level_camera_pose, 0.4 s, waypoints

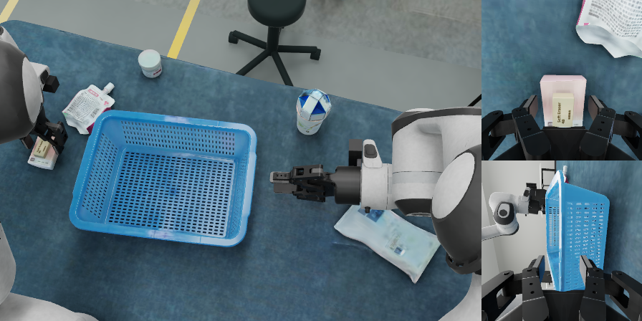R 79 918 371, -97 19 12, 19 98 -2, 44. L -444 1005 497, -1 99 -16, 98 -2 -22, 64. Camera 1033, 0 91 42, 100 0 0
R520729343403519512519598498044 L389751374499599484598498478064

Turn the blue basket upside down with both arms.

R520729343403519512519598498043 L393738371532593482592465483064
